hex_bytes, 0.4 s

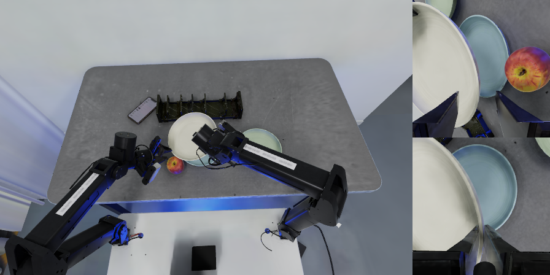R 6 720 359, -15 87 47, 76 41 -51, 5. L -155 733 348, 63 64 44, -50 76 -42, 38. Camera 889, -1 87 49, 100 1 0

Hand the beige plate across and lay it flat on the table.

800800800800800800FFF7E18149707F481D7ED932
